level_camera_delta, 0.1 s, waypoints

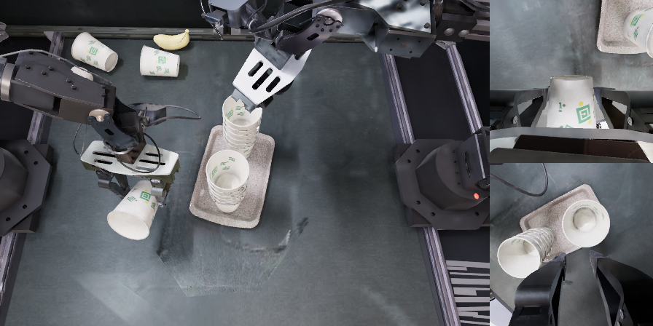R 35 460 313, -29 95 11, 58 9 81, 24. L -153 594 184, 7 97 -24, 97 -12 -20, 56. Camera 711, 4 92 40, 100 -5 0

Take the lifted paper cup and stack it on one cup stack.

R504460450503502504501 L522476480485486500490
